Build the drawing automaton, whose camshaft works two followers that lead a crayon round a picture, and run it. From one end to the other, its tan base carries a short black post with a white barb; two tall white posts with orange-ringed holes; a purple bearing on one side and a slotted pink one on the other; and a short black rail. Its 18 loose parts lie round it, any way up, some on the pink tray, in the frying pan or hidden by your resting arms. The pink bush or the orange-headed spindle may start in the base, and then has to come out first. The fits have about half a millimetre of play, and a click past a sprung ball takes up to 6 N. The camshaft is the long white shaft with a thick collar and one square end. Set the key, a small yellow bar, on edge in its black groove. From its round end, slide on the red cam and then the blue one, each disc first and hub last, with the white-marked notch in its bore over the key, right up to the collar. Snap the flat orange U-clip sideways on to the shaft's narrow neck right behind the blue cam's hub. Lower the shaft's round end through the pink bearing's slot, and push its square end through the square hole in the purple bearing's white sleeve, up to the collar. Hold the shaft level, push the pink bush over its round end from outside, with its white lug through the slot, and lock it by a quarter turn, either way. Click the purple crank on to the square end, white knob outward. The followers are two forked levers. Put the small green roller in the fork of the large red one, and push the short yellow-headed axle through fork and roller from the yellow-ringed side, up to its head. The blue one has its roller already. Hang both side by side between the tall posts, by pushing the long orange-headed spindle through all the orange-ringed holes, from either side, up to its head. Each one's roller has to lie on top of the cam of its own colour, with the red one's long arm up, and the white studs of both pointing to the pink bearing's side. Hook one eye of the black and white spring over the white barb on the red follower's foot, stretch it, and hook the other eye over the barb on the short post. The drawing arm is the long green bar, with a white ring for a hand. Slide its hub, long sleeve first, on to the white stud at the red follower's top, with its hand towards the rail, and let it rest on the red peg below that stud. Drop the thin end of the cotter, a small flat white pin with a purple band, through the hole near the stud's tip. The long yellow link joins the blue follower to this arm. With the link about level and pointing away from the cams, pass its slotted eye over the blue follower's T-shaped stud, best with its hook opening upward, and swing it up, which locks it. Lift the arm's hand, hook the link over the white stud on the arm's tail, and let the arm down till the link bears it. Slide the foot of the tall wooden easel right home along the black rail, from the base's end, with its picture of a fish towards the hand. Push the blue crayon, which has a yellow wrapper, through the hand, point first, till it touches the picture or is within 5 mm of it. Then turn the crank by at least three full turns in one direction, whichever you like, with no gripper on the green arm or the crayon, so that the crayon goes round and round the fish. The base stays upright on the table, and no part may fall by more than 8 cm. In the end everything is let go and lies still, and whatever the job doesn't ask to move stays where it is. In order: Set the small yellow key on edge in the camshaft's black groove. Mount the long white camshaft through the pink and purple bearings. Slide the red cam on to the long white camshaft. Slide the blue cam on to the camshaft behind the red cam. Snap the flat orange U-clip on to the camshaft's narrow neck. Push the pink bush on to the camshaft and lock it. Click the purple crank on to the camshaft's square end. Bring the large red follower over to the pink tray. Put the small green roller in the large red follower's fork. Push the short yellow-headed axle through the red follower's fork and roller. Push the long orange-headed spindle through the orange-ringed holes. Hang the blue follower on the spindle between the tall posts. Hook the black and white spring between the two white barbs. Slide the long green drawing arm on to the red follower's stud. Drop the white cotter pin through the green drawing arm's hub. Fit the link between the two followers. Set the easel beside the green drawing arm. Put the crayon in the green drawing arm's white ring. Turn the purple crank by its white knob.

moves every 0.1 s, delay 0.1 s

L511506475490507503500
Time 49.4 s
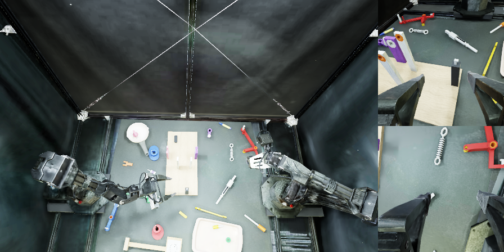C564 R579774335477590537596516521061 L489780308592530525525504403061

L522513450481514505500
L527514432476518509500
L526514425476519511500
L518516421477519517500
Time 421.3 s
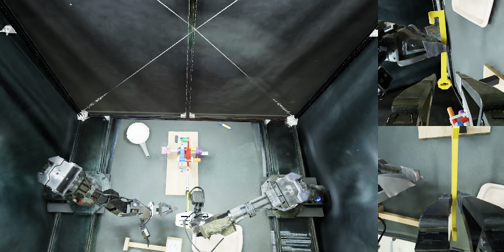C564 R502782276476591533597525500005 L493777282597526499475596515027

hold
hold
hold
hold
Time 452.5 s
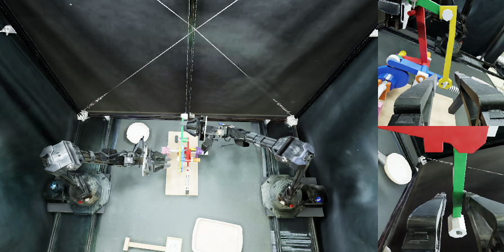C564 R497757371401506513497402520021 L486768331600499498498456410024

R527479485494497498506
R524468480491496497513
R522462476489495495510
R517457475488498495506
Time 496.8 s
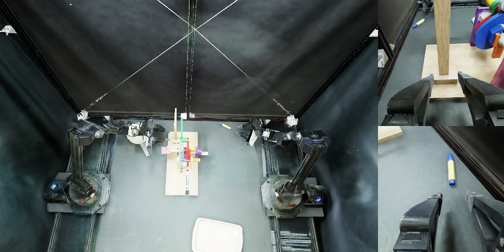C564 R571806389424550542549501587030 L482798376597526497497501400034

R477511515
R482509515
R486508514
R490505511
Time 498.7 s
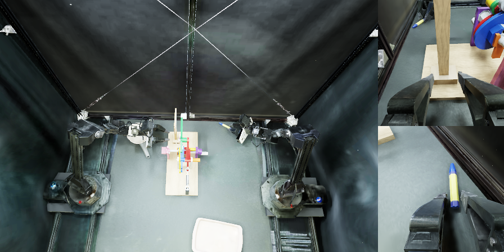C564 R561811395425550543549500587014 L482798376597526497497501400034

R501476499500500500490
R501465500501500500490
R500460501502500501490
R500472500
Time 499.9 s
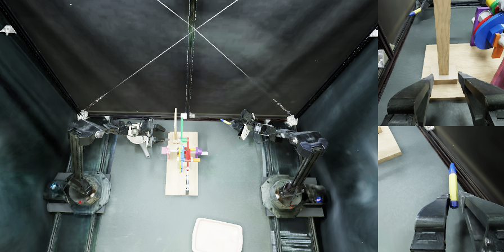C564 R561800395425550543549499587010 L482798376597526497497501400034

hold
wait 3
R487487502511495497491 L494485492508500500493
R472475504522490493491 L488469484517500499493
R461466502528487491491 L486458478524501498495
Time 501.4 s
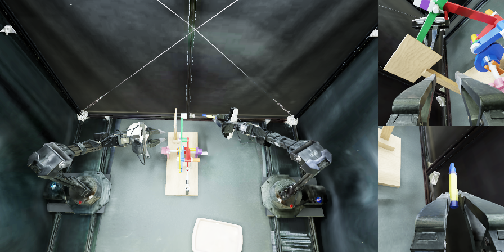C564 R535775391420534549513430571010 L479762361598515515498578437026

R464459483523491496491 L517470483531497500500
R465458479522491497491 L526481490528497501500
R467458478521492497491 L534486496527497501500
R477470486514495499491 L525494501516498501500
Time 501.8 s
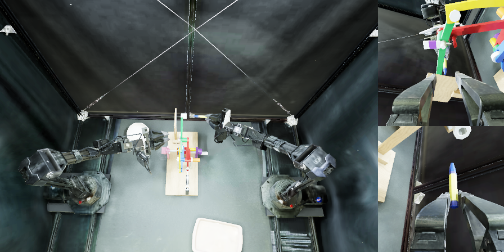C564 R524763385416526548500413549010 L486752356597507522499597475026

R487483495506498501491 L514500500505499500500
R494491502 L504502502
R496493503 L502503501
R496493503 L503502500
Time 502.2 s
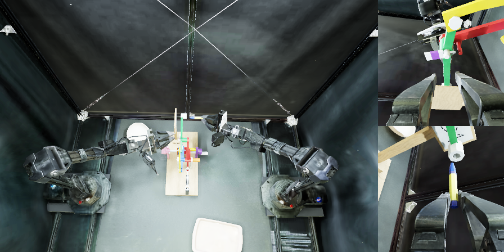C564 R520759382415524547498409542010 L490750356597504525499599485026

R496493502 L503503499
R497494503 L502502499
R498498502 L502501499
hold
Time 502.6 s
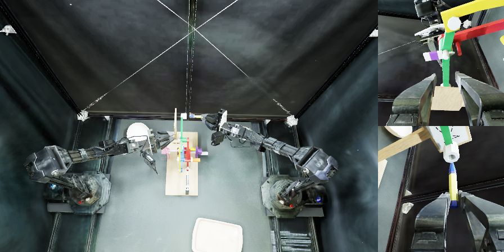C564 R519757382415522547499409541010 L490751356597505524499599484026

hold
R499502499
R500503499
hold
R499502499
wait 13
R498500500 L507500502
R495501500500499498491 L514500503500500499500
R494501500 L517500504
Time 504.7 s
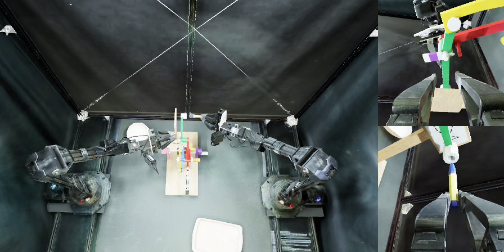C564 R519757382415523547499409541010 L492751357597505524499599484026

R494499500 L516501504
R496498500 L514500504500500499500
R497497501 L512499505
R498499501 L510499503
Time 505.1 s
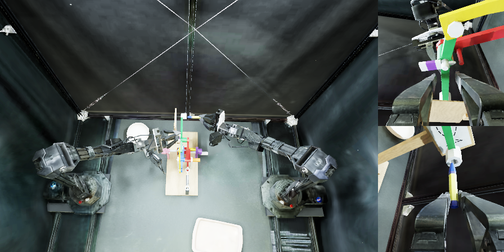C564 R517757382414524546497409541010 L497752358597504524500599484026

R499498502 L508498502500500498500
R499497501 L505500502
R499497501 L504499501
L502498501
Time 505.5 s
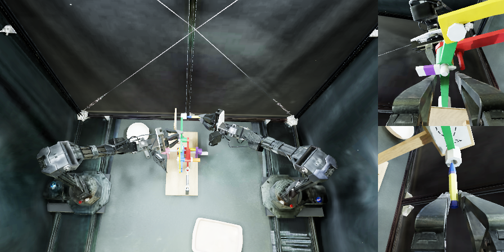C564 R517757382415524546497409541010 L500752359597503524501599483026

L501498501
L500498501
L500498500
L499498500
L499498500
L499498501
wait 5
L500498499
L500498499
hold
hold
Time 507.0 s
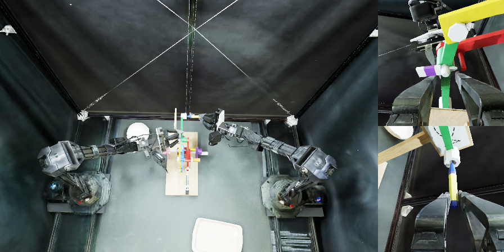C564 R517757382415524546497409541010 L500752359597502524502599484026

hold
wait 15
R499500500 L500500500500500500474
R498500500 L500500500500500500474
R496499501 L501500499500500500487
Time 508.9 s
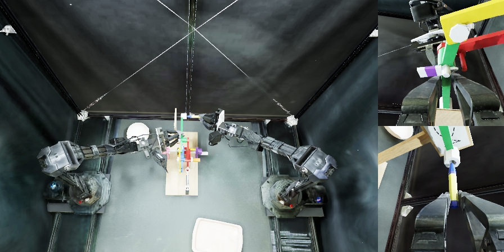C564 R517757382415524546497409541010 L500751359597502524502599484012

R493499501 L501500499500500500489
R492500500 L500500500500500500489
R492501499 L500500500500500500489
R494500500
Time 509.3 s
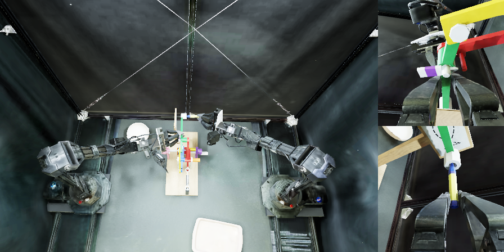C564 R515757382415524546497409542010 L500751359597502524502599484012

R497499501
hold
hold
hold
hold
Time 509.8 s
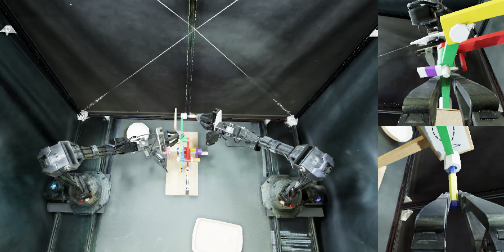C564 R514757382414524546498409542010 L500751359597502524502599484012

hold
hold
hold
hold
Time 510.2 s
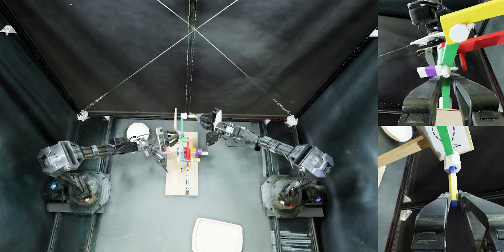C564 R513757383415524546497409541010 L500751359597502524502599484012

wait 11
R499499499
R498498499 L500501501
R495499498 L500501501500501500490
R492499498
R491500499500500499491 L500501501500502500490
R491501499
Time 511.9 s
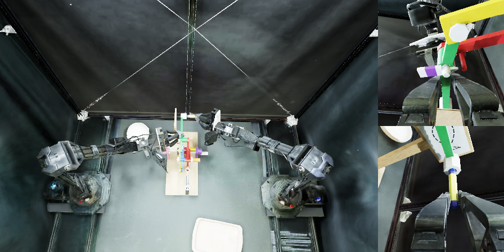C564 R512757382415524547497409541010 L500751359597502523502599484012

R491500499
R490501499
R491500500500501500491
R490500499
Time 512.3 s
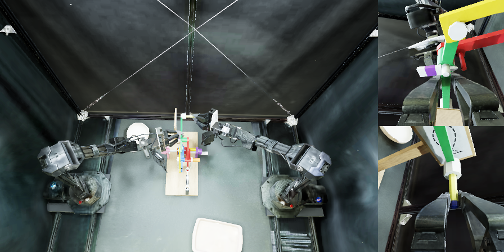C564 R509757382415525547496409541010 L500751359597502522502599484012

R491499499
R490500498
R489500498
R489500498
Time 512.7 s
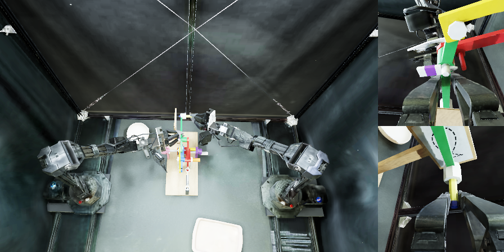C564 R507757383416525548497409541010 L500751359597502522502599484012

R491499497
R495499498
R497499498
R497499498
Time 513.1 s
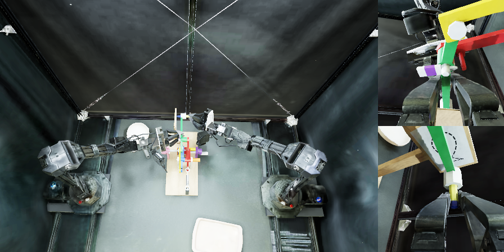C564 R505757383416525548497409541010 L500751359597502522502599484012

R498499497
R498499498
R497498497
R498499498
R499499498
hold
hold
R499499498
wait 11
R499500500 L500500501
R500500501500499501491 L501500500500501500490
R500500500499500500491
R499499499499502500491 L501500500500502500490
R500501499
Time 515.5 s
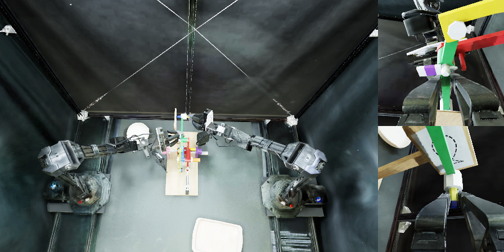C564 R504757382415524547497409542010 L501751358598502521502599484012

L502500500501502500490
L501501500
hold
hold
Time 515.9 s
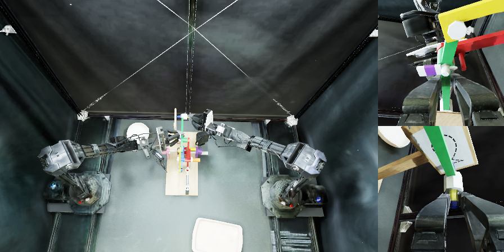C564 R504757382416525549498409542010 L501751358598502520501599484012

hold
hold
hold
hold
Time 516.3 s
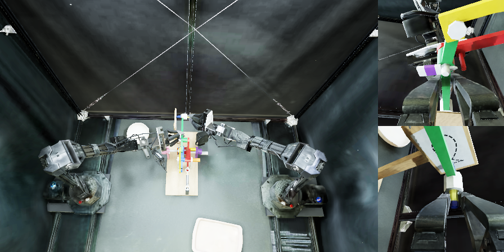C564 R504757382416525549498409542010 L501751358598502520501599484012

hold
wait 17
R500500500500500500516 L500500500500500500516
R500500501500500500516 L500500500500500500516
R508499498500500500513 L492499498500500500513
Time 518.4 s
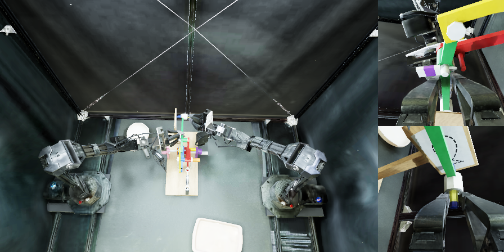C564 R504757382416525548497409542017 L501752358598502519501599484019

R517497499 L484498496
R524500498497502502500 L477500494496498501500
R528506498494502503500 L472502494492496502500
R531516499490502505506 L469510489485494505494
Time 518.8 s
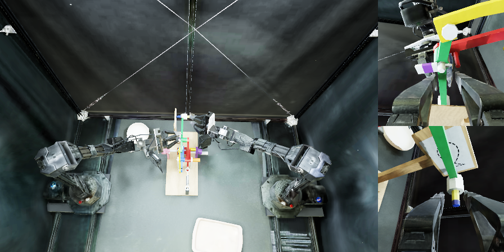C564 R507757378415525546497410543025 L497753357598504519499598483026

R531524499486501506506 L468517485480492507494
R530536497481499507506 L468525480474490510487
R529545496477498508500 L471532473469489512490
R528551490471496508500 L474539468466488514489
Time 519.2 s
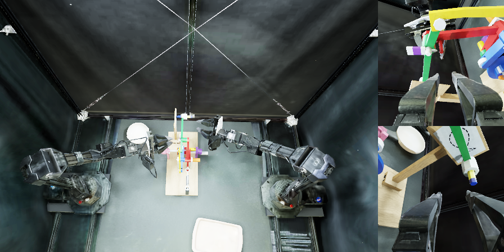C564 R516764374412525540504419559032 L486759352594520527493591459015

R528556484467495508500 L477542465464487515494
R528553475464495507500 L484543462464488515492
R529549471462495506500 L489543461464488516500
R530544464460494506500 L495542460465488517500
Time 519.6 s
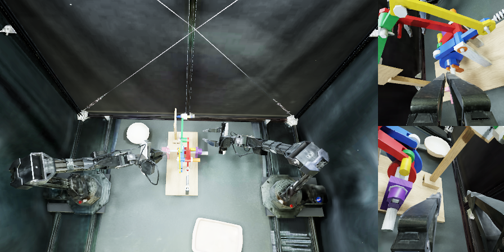C564 R523779366406527523506449586033 L479773341583548527487564424000

R531539462459494506500 L502537460466487517500
R526541468466496504500 L509536461470484519500
R521545476474497502500 L514534463476485521500
R514534486485499500500 L517535467480486524500
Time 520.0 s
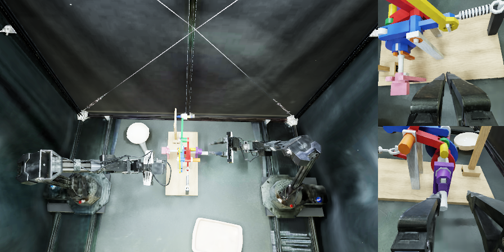C564 R531791353403526504501490599033 L479787328566574515496523403000

R510519496492501499500 L518535471481484524500
R507510500496502499500 L518536476483479526500
R507508501497502499500 L518538478485477528500
R507508502497502499500 L512523486492486518500
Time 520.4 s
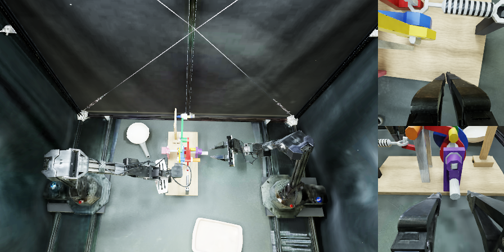C564 R532795351403525500499497600033 L485801319536593508515502401000

R507507502497502499500 L506508493497495508500
R506506501498502499500 L503499497
R502503500 L503497498
R501502500 L502496498
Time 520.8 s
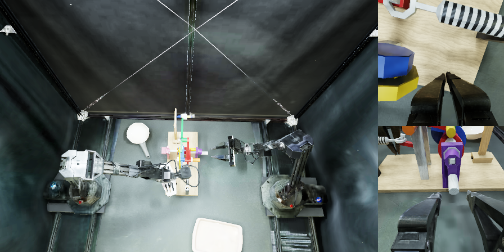C564 R534797351403526501501500600033 L486806316524597506524500403000

L502496499
L502497498
L501497499
L501498499
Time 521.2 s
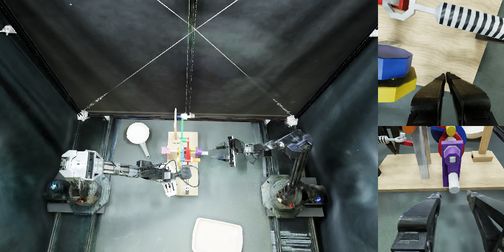C564 R534797351403526501501500600033 L486806316524597506524500403000

L501497500
hold
L500498501
L501498501
L501498500
hold
L501498500
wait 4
R491502500502500500500 L496503491500508497500
R483505500503500500500 L493505480501516494500
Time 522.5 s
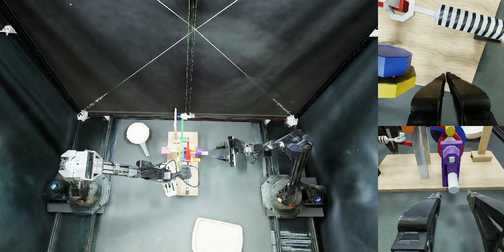C564 R534797352403526502502500600033 L487805316525597506523500403000

R478506500504500500500 L488511476501519494500
R477504500504499501500 L487514477501518495500
R481503502504499501500 L489516485500511498500
R484502503503500501500 L491516491500507499500
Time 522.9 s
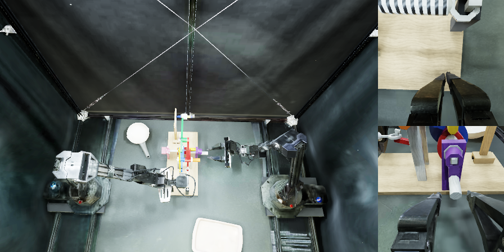C564 R529800351403526503502496600033 L485807309534594501502500400000

R487501502 L492515495500504501500
R489500501 L493515498
R492498501 L493517499
R494498501 L492518499
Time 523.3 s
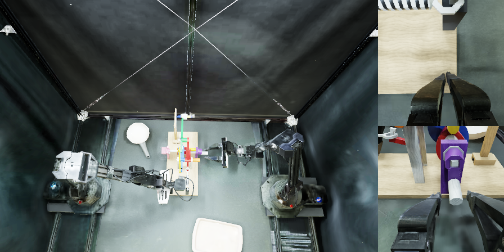C564 R526801352403526504503495600033 L485809307537593499498500400000

R495497501 L492516499500500503500
R495497501 L492513499
R495498501 L491512499500500504500
R496497501 L491512499500500504500
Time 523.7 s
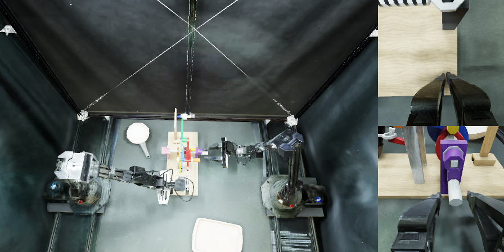C564 R525800352403525504503495600033 L485810307537593499498500400000

R497498500 L492511499500500503500
R498499500 L492511499500500503500
R498498500 L494509500
R499499500 L494508500
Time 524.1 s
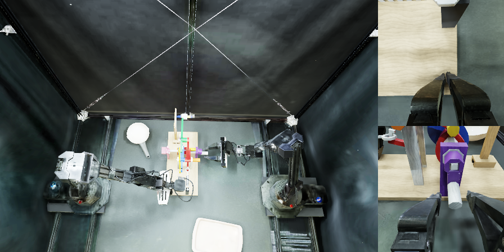C564 R525800352403525504502494600033 L485811307536593500498500400000

L495507500
L494508500
L494508499
L494508500
L494508500
L494508500
L495507500
L495507500
L494508500
L494508499
L494508500
L495507500
L495507500
L495507500
L494508499
L495507499
R500500500500500500467 L495507499
R500500500500500500467 L494507500
R500500500500500500480 L494508500
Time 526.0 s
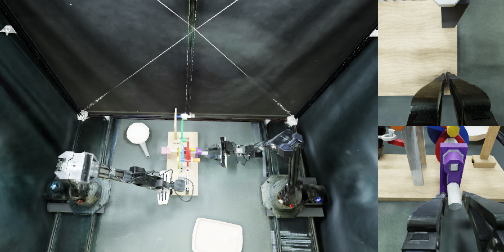C564 R524800352403525504502494600018 L485811307536593500498500400000

R500500500500500500486 L495507500
R500500500500500500486 L494507500
R500501499500500500486 L494507500
L494507500
L495507500
L495507500
L495507500
L495507500
L494507500
L494507500
L494507499
L494507500
L494507500
L496506500
L495507500
R500500494 L494507499
R500498489 L494508500
R501497484 L495507500
